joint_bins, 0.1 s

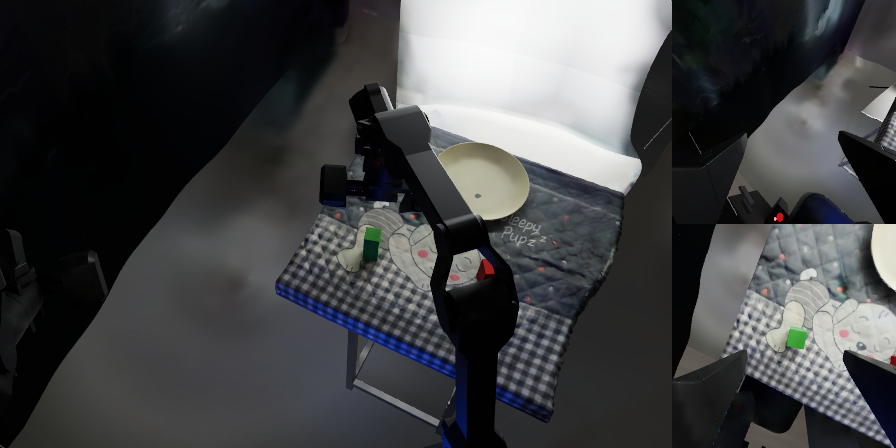R joints 1 112 105 -70 0 19, 423 -239 161, 23 1 -97, -30 -95 -8, 86. L joints 0 69 75 -45 1 1, 350 248 299, 78 -1 -63, -2 -100 0, 86. Camera -123 -13 959, 55 -16 -82, -28 -96 0

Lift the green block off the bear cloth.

129 141 137 121 128 134 255 128 128 128 128 128 128 255
